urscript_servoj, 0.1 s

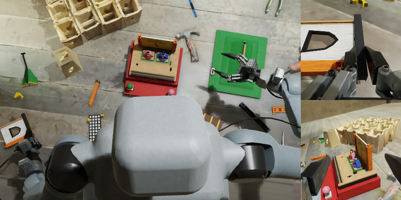R joints -75 32 11 75 54 28 -64, 369 -271 297, 43 88 -19, 89 -45 -9, 80. L joints 101 -66 -42 -53 -47 -32 20, 141 583 35, 81 32 -50, 39 -92 4, 14. Camera 13 18 1544, 17 -1 -99, -3 -100 0
servoj([-1.3075, 0.5593, 0.1889, 1.3027, 0.9464, 0.4861, -1.1123]) # right
rq_move(54) # right
servoj([1.7658, -1.1510, -0.7332, -0.9190, -0.8290, -0.5621, 0.3454]) # left
rq_move(220) # left

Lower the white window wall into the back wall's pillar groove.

rq_move(53) # right
servoj([1.8745, -1.1514, -0.7630, -1.1110, -0.8544, -0.5016, 0.3034]) # left
rq_move(255) # left
